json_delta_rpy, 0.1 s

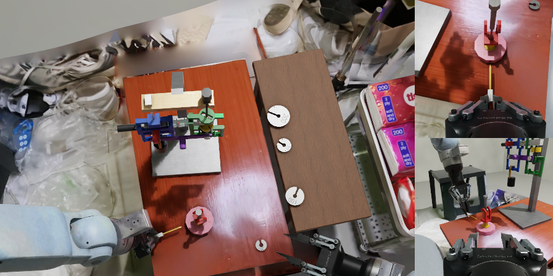R 223 -178 130, 47 81 -35, 86 -50 0, 40. L 293 102 27, 9 -35 -93, -97 -25 0, 8. Camera 108 6 1352, 30 -4 -95, -13 -99 0

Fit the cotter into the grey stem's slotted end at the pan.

{"left": {"position": {"x": 0.1, "y": -0.7, "z": -2.7}, "rotation": {"roll": 0.1, "pitch": 0.2, "yaw": -0.5}, "grip": 0.00}}
